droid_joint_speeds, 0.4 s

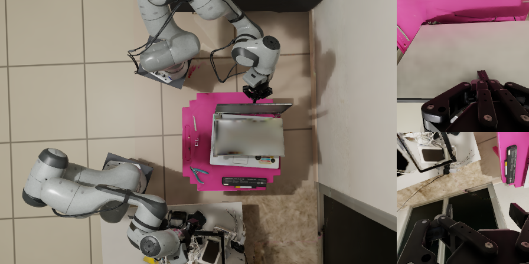R joints -4 -63 -7 -161 -2 125 -7, 345 -361 393, 47 2 -88, 0 100 2, 87. L joints -49 -44 58 -156 4 137 76, 404 245 248, 14 -55 -82, 96 26 -1, 0. Camera 183 36 2012, 2 0 -100, 94 33 2

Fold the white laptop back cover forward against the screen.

[0.00, 0.00, 0.00, 0.00, 0.00, 0.00, 0.00, 0.00, -0.29, 0.34, -0.24, 0.13, -0.09, 0.13, -0.34, 1.00]
